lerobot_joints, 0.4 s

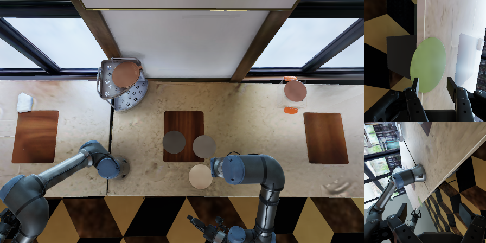R joints -269 -91 -123 -105 38 -109, -279 -59 188, 45 80 -40, -42 -20 -88, 88. L joints 47 -131 -76 -100 57 53, -227 994 70, 74 4 -67, 67 5 74, 50. Camera -3 -3 1485, 21 -2 -98, -1 -100 2
{"right_j1.pos": -269.3, "right_j2.pos": -91.4, "right_j3.pos": -123.1, "right_j4.pos": -105.1, "right_j5.pos": 37.9, "right_j6.pos": -109.4, "right_grip.pos": 100, "left_j1.pos": 46.8, "left_j2.pos": -130.9, "left_j3.pos": -76.0, "left_j4.pos": -99.9, "left_j5.pos": 57.5, "left_j6.pos": 52.5, "left_grip.pos": 58}

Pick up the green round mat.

{"right_j1.pos": -269.3, "right_j2.pos": -91.4, "right_j3.pos": -123.1, "right_j4.pos": -105.1, "right_j5.pos": 37.9, "right_j6.pos": -109.4, "right_grip.pos": 100, "left_j1.pos": 50.1, "left_j2.pos": -143.3, "left_j3.pos": -69.6, "left_j4.pos": -111.2, "left_j5.pos": 50.5, "left_j6.pos": 64.2, "left_grip.pos": 57}
